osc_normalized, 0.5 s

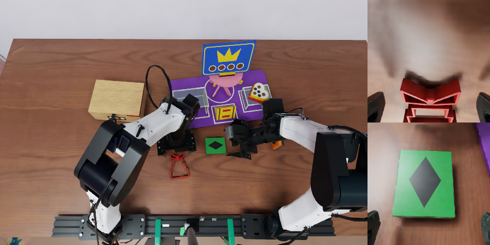R 274 -132 38, 0 71 -70, 100 3 3, 88. L 239 54 29, -26 -2 -97, 13 -99 -1, 80. Camera 67 36 793, 35 -1 -94, 0 -100 1

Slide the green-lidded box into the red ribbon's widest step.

[-0.008, 0.060, -0.060, -0.004, 0.027, 0.005, -0.84, -0.021, -0.002, -0.077, -0.001, -0.001, 0.000, -0.70]
